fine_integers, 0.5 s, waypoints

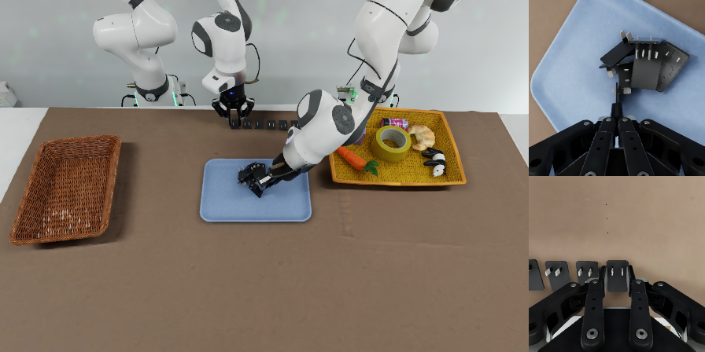R 204 -109 27, 7 2 -100, -1 -100 -2, 28. L 476 -27 29, -2 -52 -85, -61 68 -40, 2. Camera 1033 -45 868, -58 3 -81, 2 100 2
20389,-10870,2708,-31159,189,-1039,2759,47554,-2713,2924,9110,-26974,7532,218

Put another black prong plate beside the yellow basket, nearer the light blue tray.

20307,-10874,4860,-31157,177,-1031,2750,47263,-1653,6623,10041,-26136,7671,0
